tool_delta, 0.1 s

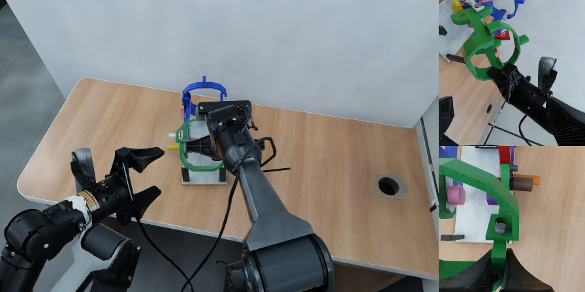R 17 644 428, 0 93 37, 100 -1 2, 10. L -119 549 319, 65 35 68, 13 -93 35, 90. Camera 807, 1 82 57, 100 -1 0

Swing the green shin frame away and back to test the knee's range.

R522501491502504501498 L500500500500500500501
